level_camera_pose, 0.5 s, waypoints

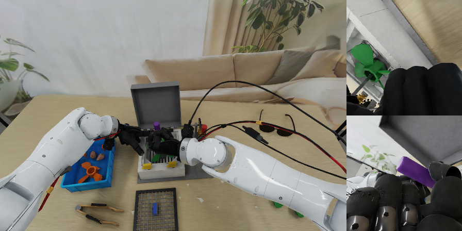R -86 548 420, -22 37 90, 97 5 22, 18, tips -9 -118 221, -9 -153 193, -1 -115 125, 6 -114 112, 16 -123 108. L -160 645 409, 54 62 -57, 30 50 82, 78, tips -42 96 208, -20 194 203, 0 121 121, 2 119 99, 18 123 95. Camera 721, -4 74 68, 100 5 0
R478637355478537590597505522018t500500500i500500500m500500500r500500500l500500500 L460661352554562443530550582078t500500500i500500500m500500500r500500500l500500500

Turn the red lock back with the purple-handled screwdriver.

R477637354513537592598505483000 L459661351554562443530550581081
